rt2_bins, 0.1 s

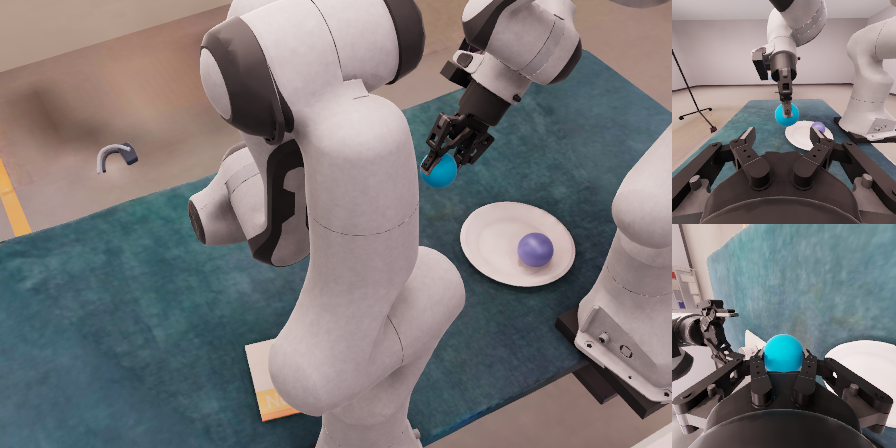R 330 -104 172, -5 63 -78, -1 -78 -63, 49. L 341 3 190, 0 -98 -20, -100 1 -1, 85. Camera -459 564 1118, 59 -35 -73, -51 -86 0

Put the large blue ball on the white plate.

0 127 124 126 126 129 128 229 128 131 131 128 128 128 0
